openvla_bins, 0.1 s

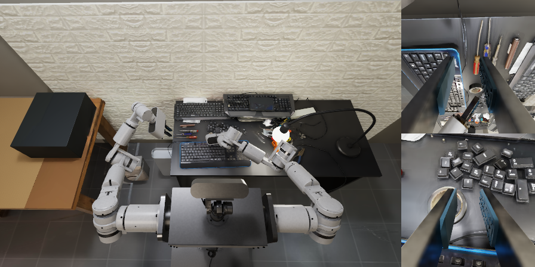R 101 1 1411, -9 -18 98, 99 -13 6, 23. L -190 -5 1322, 40 39 83, 1 -91 42, 26. Camera 1283, -2 -49 -87

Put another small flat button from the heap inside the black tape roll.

145 125 127 131 133 138 62 128 128 128 128 128 128 69
